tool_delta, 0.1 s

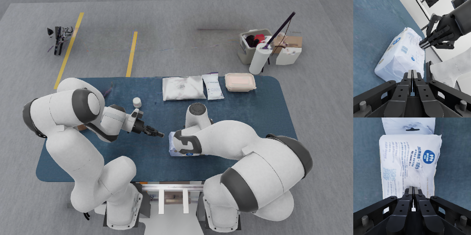R 78 1049 441, 0 100 1, 2 1 -100, 1. L -95 1052 472, 92 33 -24, 12 -78 -62, 1. Camera 1160, -1 88 48, 100 1 0

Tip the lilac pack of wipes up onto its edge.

R499494516499500500499 L492495500501501501499
